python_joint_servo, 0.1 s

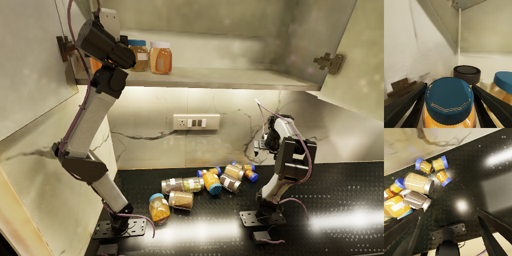R joints -20 70 70 -75 0 0, 221 -389 225, 23 -8 -97, -33 -94 0, 89. L joints -49 76 128 1 -79 56, 201 331 727, 81 56 16, 58 -82 -4, 77. Camera -455 107 758, 87 -13 -47, -11 -99 6
right.servo_j([-0.347, 1.227, 1.216, -1.318, 0.000, -0.007])
right.gripper.move(0.089)
left.servo_j([-0.847, 1.324, 2.242, 0.025, -1.377, 0.978])
left.gripper.move(0.077)

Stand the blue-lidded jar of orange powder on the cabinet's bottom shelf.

right.gripper.move(0.090)
left.servo_j([-0.835, 1.325, 2.243, 0.091, -1.377, 0.994])
left.gripper.move(0.036)
